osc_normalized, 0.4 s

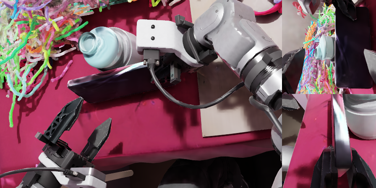R 237 74 43, -26 84 -47, 93 8 -36, 13. L 175 159 110, 78 -56 -27, -35 -4 -94, 79. Camera 128 -212 721, 10 42 -90, -7 -90 -43

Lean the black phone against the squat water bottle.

[0.000, -0.004, -0.010, -0.013, -0.003, 0.007, 1.00, 0.000, 0.000, 0.000, -0.002, -0.012, 0.002, -1.00]
